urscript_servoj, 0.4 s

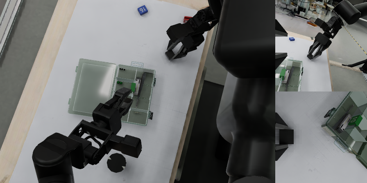R joints 41 -33 13 -117 5 31 20, 166 -202 26, 34 37 -86, 73 -69 0, 29. L joints -77 45 -121 -90 -30 -44 10, 263 40 205, -26 -85 -45, -26 51 -82, 31. Camera 176 216 1103, 7 -22 -97, -96 -29 0
servoj([0.7135, -0.5752, 0.2263, -2.0460, 0.0851, 0.5496, 0.3526]) # right
rq_move(185) # right
servoj([-1.3356, 0.7893, -2.1143, -1.5713, -0.5155, -0.7597, 0.1814]) # left
rq_move(180) # left

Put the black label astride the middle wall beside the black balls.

servoj([0.7156, -0.6659, 0.1972, -2.1931, 0.0469, 0.5881, 0.4885]) # right
rq_move(197) # right
servoj([-1.3370, 0.7941, -2.1147, -1.5775, -0.5142, -0.7564, 0.1784]) # left
rq_move(179) # left
